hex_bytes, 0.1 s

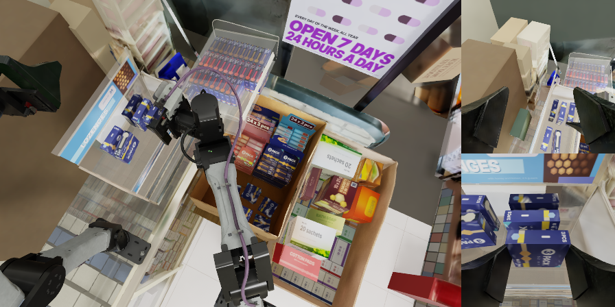R -198 642 310, -90 14 41, 42 1 91, 68. L -322 353 260, 10 8 99, 100 0 -10, 87. Camera 1228, 0 95 30, 100 0 0

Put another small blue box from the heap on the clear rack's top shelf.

7F98047FE800800800440800800800800800800000
